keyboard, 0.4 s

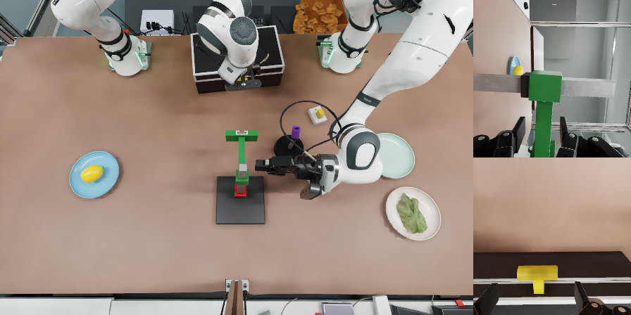R 3 778 611, -3 94 33, -99 0 -11, 89. L 59 688 212, -100 1 6, -1 -100 0, 45. Camera 943, -1 94 33, 100 1 0

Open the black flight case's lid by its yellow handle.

R> d1
